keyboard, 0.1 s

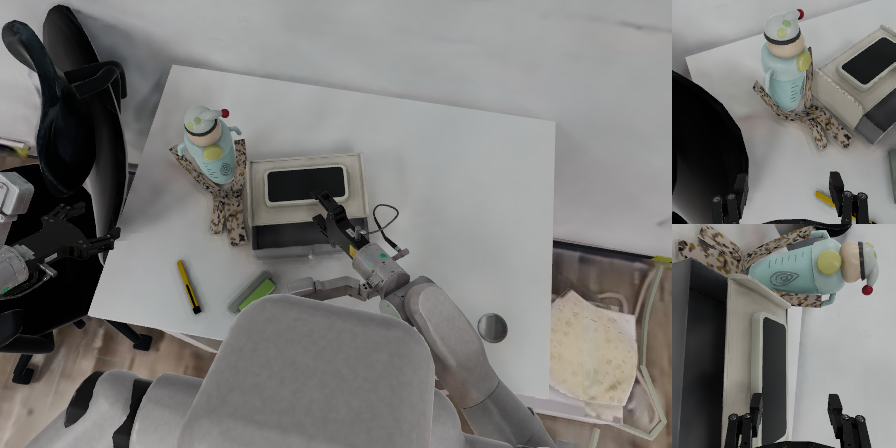R -29 854 337, -57 34 74, -2 -92 40, 57. L -387 764 280, 44 60 66, 83 0 -56, 70. Camera 1001, 0 94 34, 100 0 0

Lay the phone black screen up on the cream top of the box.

R> d3 r6 s5 i2
